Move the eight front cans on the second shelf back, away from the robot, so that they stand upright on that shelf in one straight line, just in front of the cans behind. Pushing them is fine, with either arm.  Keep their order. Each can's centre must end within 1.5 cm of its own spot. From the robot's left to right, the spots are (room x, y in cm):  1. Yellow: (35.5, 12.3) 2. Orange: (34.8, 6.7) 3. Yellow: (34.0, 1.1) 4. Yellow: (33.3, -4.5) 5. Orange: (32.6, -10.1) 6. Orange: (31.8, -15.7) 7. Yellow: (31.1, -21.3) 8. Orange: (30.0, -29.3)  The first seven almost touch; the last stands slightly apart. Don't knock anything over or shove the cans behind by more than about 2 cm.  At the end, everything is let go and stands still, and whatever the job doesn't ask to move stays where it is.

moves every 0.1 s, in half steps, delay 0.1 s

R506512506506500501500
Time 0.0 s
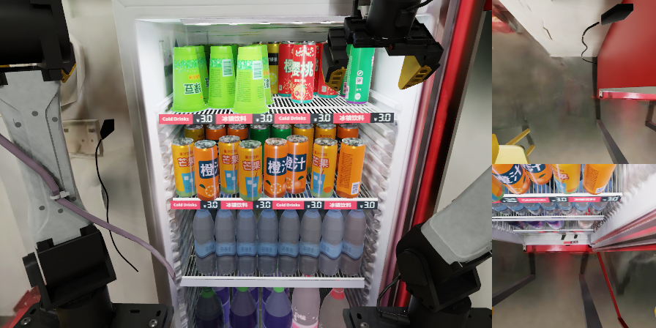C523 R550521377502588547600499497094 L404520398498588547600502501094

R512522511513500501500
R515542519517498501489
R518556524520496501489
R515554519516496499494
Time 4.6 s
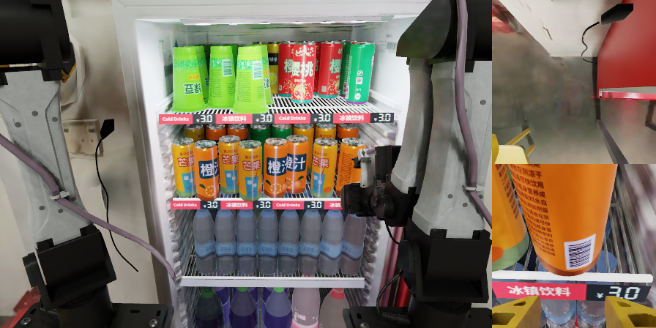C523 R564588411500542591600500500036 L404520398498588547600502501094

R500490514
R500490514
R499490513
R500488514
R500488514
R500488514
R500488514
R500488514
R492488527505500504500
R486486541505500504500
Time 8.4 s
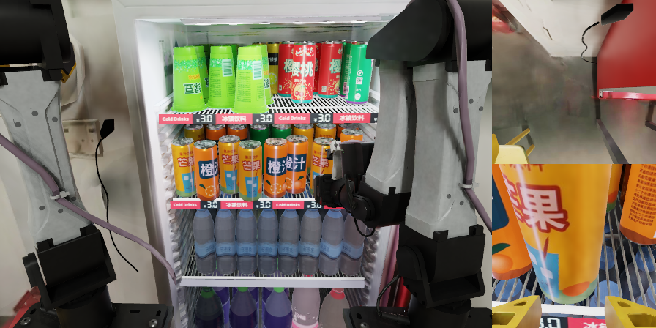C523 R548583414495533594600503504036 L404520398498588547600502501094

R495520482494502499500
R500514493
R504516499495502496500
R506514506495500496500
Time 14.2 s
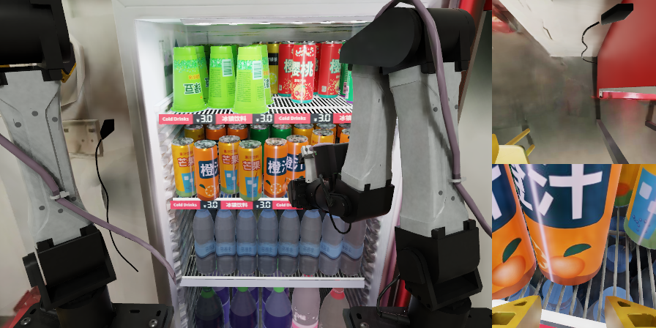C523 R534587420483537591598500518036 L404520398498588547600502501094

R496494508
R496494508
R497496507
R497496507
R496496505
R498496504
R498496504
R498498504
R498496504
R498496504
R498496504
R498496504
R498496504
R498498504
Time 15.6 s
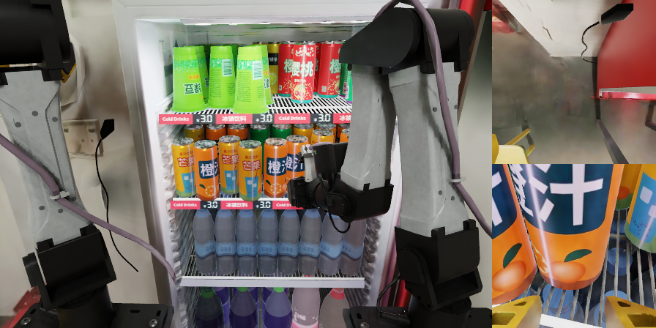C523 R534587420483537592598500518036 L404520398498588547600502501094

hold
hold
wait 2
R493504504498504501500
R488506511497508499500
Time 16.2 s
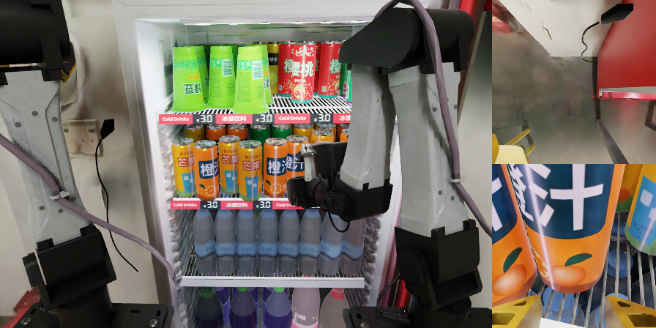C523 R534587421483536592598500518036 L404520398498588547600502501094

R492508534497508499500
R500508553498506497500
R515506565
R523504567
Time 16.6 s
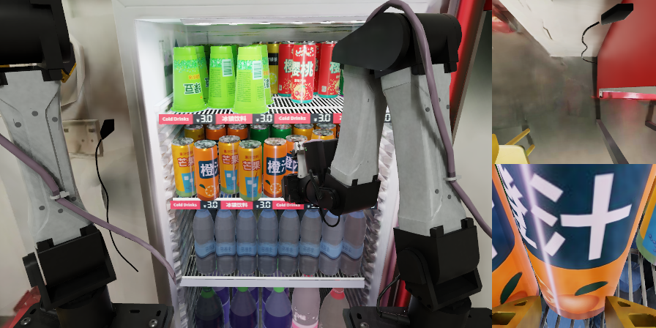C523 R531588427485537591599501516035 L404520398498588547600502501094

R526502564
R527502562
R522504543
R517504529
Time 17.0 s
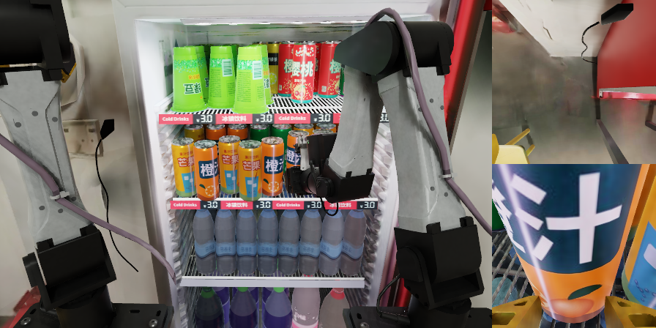C523 R535588438486537592599502514035 L404520398498588547600502501094

R504486492504496495500
R494468466508496497500
R488468436509496499500
R488470414
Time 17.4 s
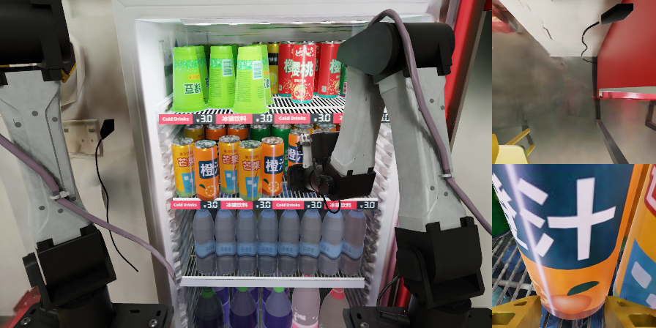C523 R536587439485536592599502515035 L404520398498588547600502501094

R486484411500498500500
R473492417497498499500
R461492427
R455494436500500500500
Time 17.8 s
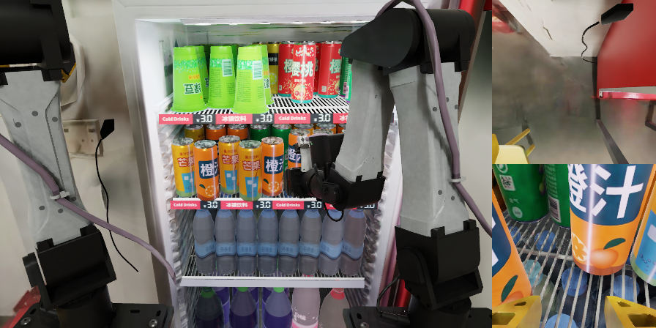C523 R531583426481534592598502520035 L404520398498588547600502501094

R476496453
R487504466499506498500
R489508473499506498500
R487514473498504497500
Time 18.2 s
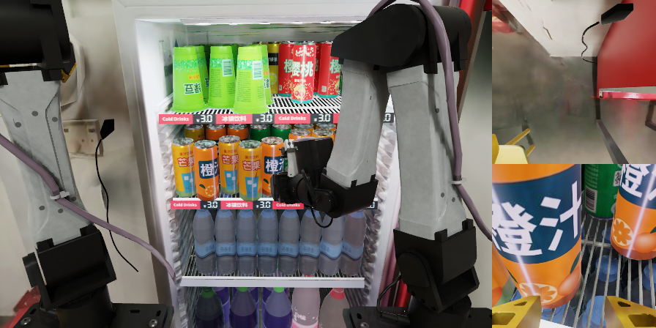C523 R523583420479534592598502522035 L404520398498588547600502501094

R489520476495504496500
R493524478494504494500
R495522482494502494500
R500518486496502493500
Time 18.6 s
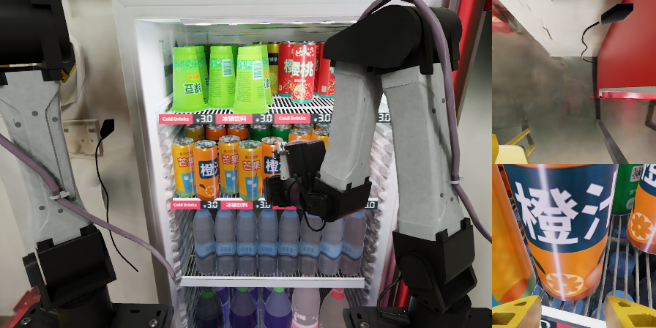C523 R519584418478534591597502522035 L404520398498588547600502501094

R504514495497502495500
R506512501497502495500
R504510509
R504506509
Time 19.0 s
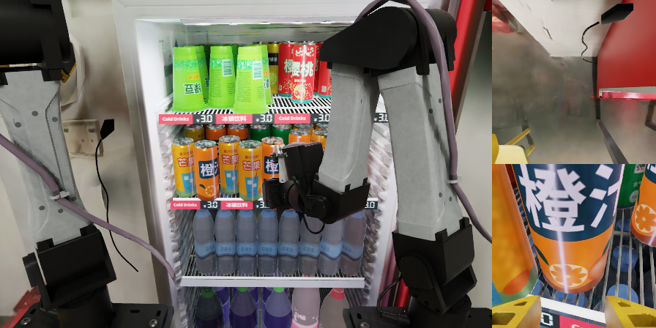C523 R519586418478536591597502522035 L404520398498588547600502501094

R502506506
R504506502
R503506501
R504504499
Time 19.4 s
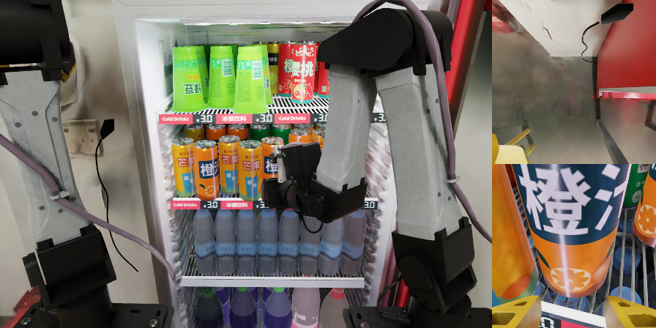C523 R518586418479536591597502522035 L404520398498588547600502501094

R504504499
R504504499
R504504499
R504504499
R504504499
R504504499
R503502501
R503502501
hold
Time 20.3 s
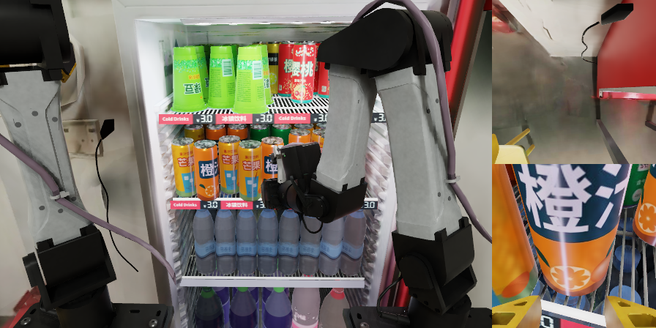C523 R518586418479537591597501523035 L404520398498588547600502501094

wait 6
R498500508
R497502517
R493502536
R491502547502500499500
R496502555
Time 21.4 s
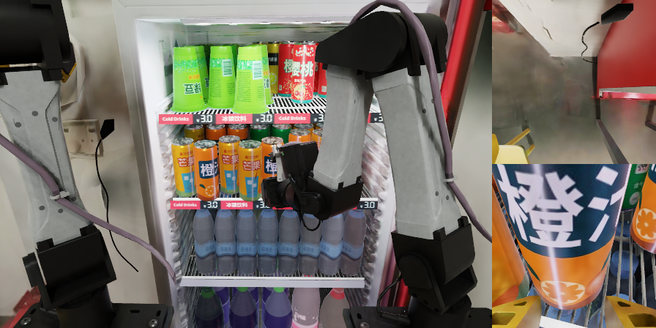C523 R519587422481537591598500521035 L404520398498588547600502501094

R502502557
R508500559
R510500558
R512500554
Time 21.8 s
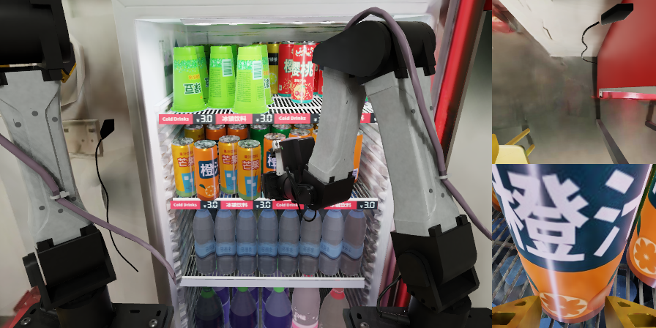C523 R520588432481536591598500520035 L404520398498588547600502501094

R513500552
R508500538
R503500527
R491480494505496504500
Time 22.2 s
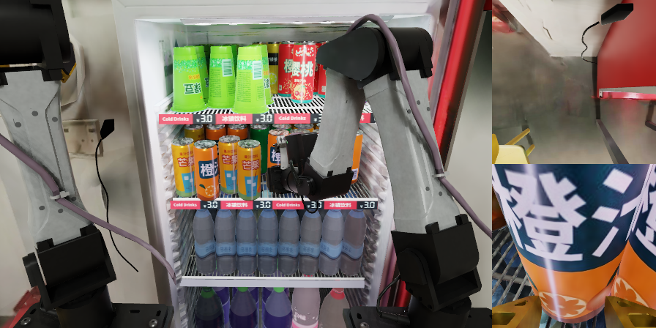C523 R523588440481536591598500521035 L404520398498588547600502501094

R486462471509500506500
R487462441507502507500
R491464415504504507500
R491474419503504505500
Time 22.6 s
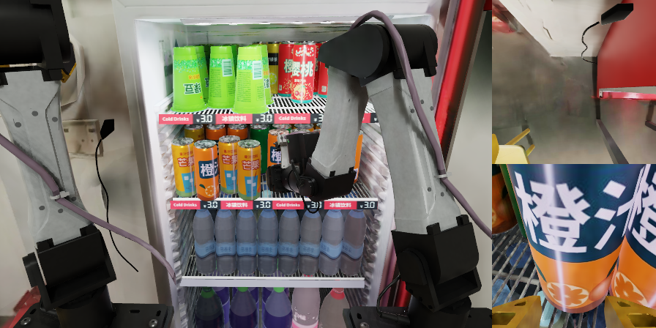C523 R522585436481534592598500521035 L404520398498588547600502501094

R485484421501508504500
R477490419501510504500
R476490425501510504500
R466496439499514503500
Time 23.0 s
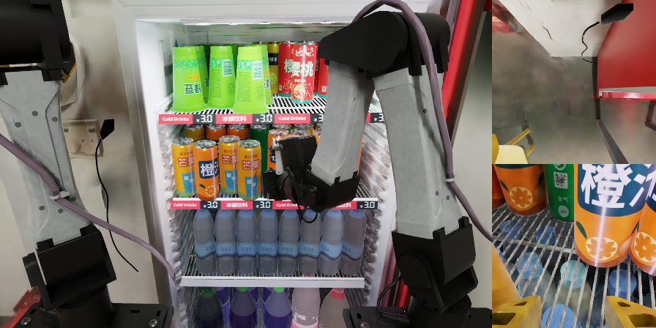C523 R518584424481535592598500521035 L404520398498588547600502501094

R462498451499516503500
R459500457499516503500
R473492475503514505500
R475488488504514507500
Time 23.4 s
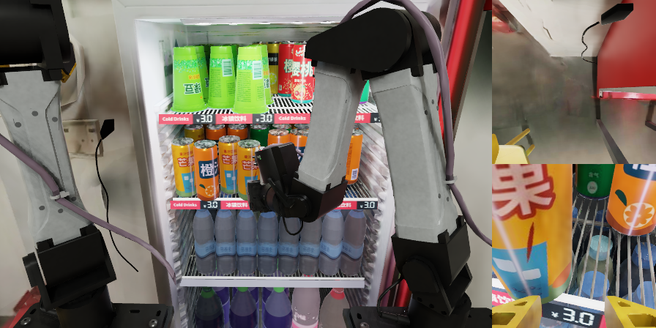C523 R510586416484537591598498518035 L404520398498588547600502501094

R475494488503512505500
R471500486501510504500
R476502485501508504500
R483500490502508503500
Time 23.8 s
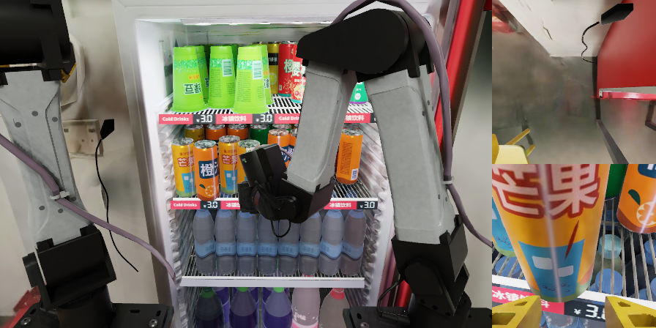C523 R506586414488537592599499514035 L404520398498588547600502501094

R490498499502506503500
R494500506
R498500511
R499502513
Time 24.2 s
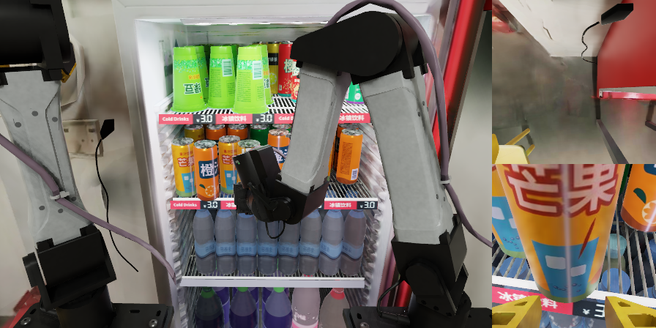C523 R505586414489536593599499512035 L404520398498588547600502501094

R498500511
R498498508
R496496505
R494496502
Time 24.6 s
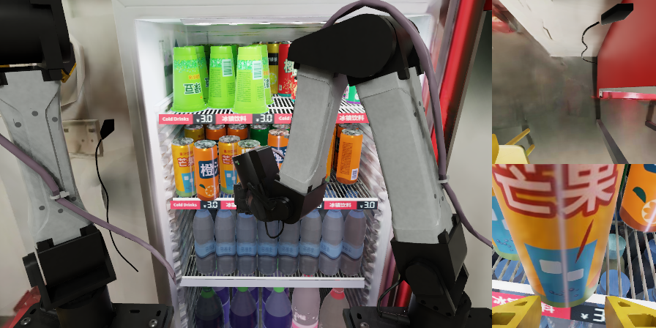C523 R505587415490536593599499511035 L404520398498588547600502501094

R494496502
R496498501
R496498501
R496498501
R497498499
R496498501
R497498499
R497498499
R497498499
R497498499
R497498499
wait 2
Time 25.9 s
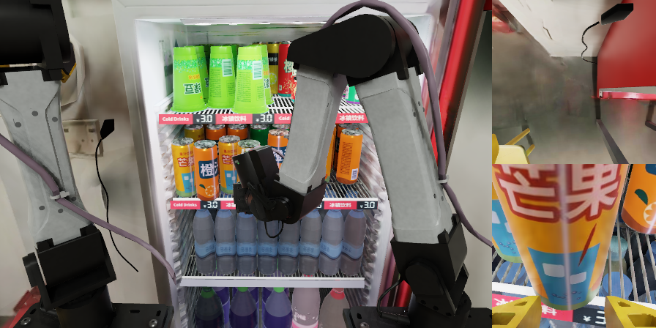C523 R504587416489536593599499512035 L404520398498588547600502501094

R494500494498504501500
R489500488499510503500
R488498489499520503500
R485494488502526503500
R489492502505530504500
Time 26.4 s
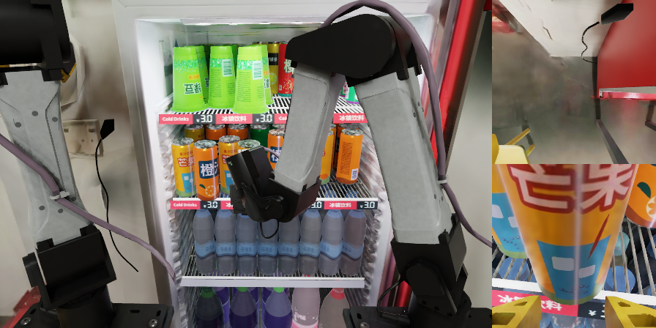C523 R503587415493538592600499508035 L404520398498588547600502501094

R496492512506530506500
R512494540505518504500
R523492559505504504500
R520496547
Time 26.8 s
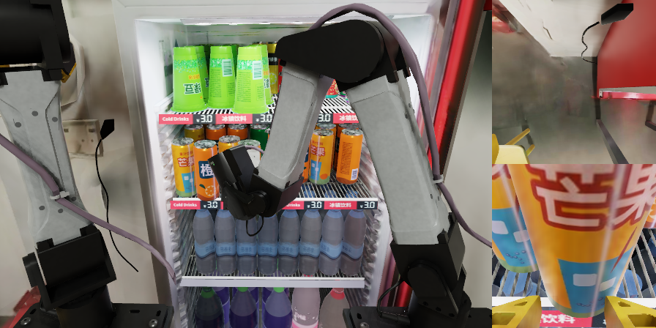C523 R501587418502536593600501498035 L404520398498588547600502501094

R517500551501488497500
R511500553499478496500
R512502564499472496493
R510504568498468494493
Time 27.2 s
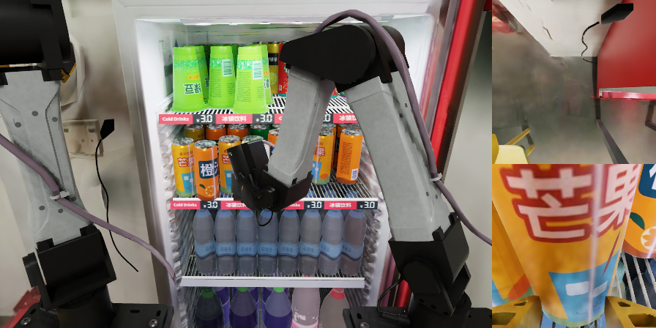C523 R506586427497534594600504502034 L404520398498588547600502501094

R500508565498468494494
R491506559498466494500
R487506542498472494500
R486504529499476496500
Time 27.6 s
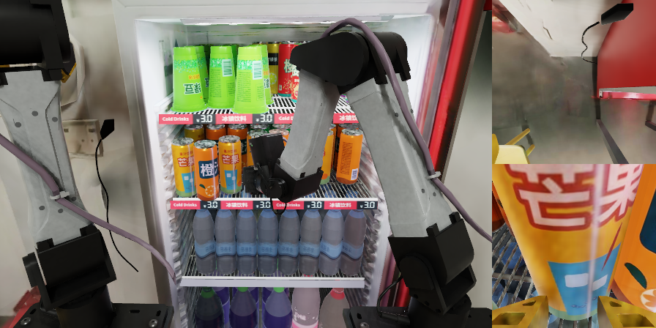C523 R509587438487535593599502513027 L404520398498588547600502501094

R482486495502484499500
R482470466504488502500
R481466436505490504500
R483466413503492505500
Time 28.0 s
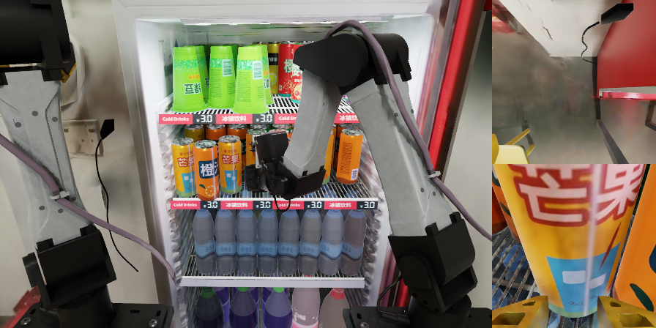C523 R508586439481535592598502519027 L404520398498588547600502501094

R483474420502492503500
R474484429499496503505
R468490435498498501505
R465492437
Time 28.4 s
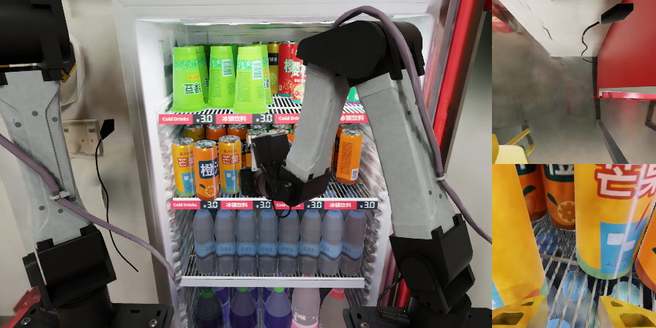C523 R503584428475534591597502526030 L404520398498588547600502501094

R474502450497500499500
R484510465
R488516472495502496500
R489520476495502496500
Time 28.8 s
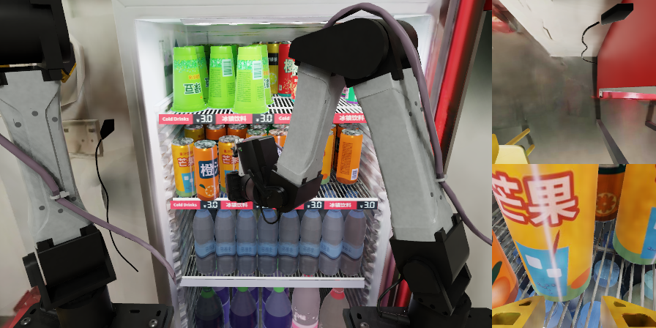C523 R496584422472534590596503528031 L404520398498588547600502501094

R488522479494502494500
R494518484497502495500
R497510495
R499504506
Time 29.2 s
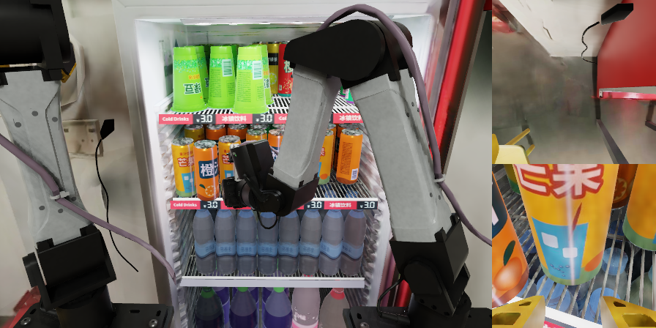C523 R495586420473537589596501529031 L404520398498588547600502501094

R498502511
R498500516
R498502511
R500502507
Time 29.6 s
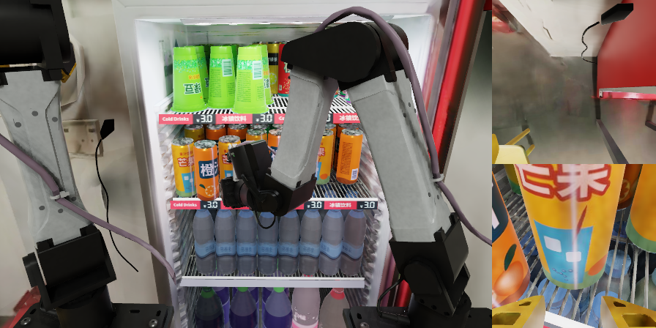C523 R494586421473536589596502529031 L404520398498588547600502501094

R501502504
R501502504
R502502503
R501504502
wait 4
R498502511501498497500
R493502519501496494500
R491504537501492497500
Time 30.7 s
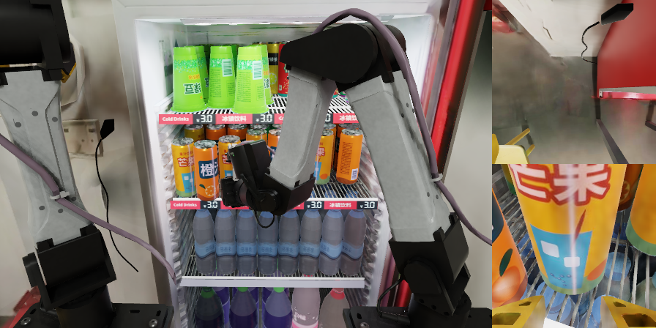C523 R494587423473536589596501528031 L404520398498588547600502501094

R486506551501490497500
R491506559501496497500
R495506561499500498500
R510504561500512500500
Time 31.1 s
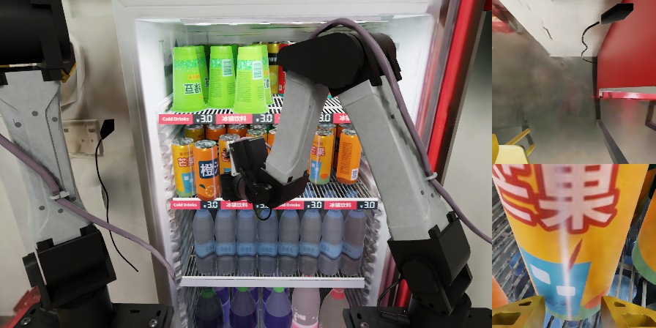C523 R492587431472536589595500530031 L404520398498588547600502501094

R517500561501520502500
R518500548501520502500
R519498535501520502500
R512480497503512505500
